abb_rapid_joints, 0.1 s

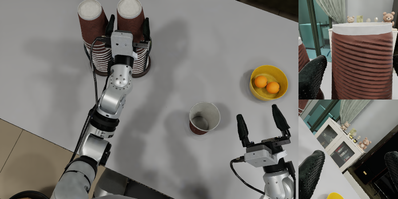R joints -6 -36 -15 -9 9 -10 39, 352 -166 279, 77 61 20, 34 -65 68, 74. L joints -41 11 5 10 -7 28 21, 474 208 276, 95 27 15, 28 -96 0, 78. Camera 67 -16 961, 31 13 -94, 38 -92 0
T_ROB_R: MoveAbsJ [-6.5,-36.1,-14.9,-8.9,9.3,-9.9,39.4], vmax, fine, tool0;
T_ROB_R: g_MoveTo 74.2;
T_ROB_L: MoveAbsJ [-40.7,10.7,4.9,9.6,-7.1,28.4,20.9], vmax, fine, tool0;
T_ROB_L: g_MoveTo 77.5;

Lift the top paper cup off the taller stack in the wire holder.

T_ROB_R: g_MoveTo 74.5;
T_ROB_L: MoveAbsJ [-43.4,11.3,5.4,15.4,-6.9,24.9,19.7], vmax, fine, tool0;
T_ROB_L: g_MoveTo 77.8;
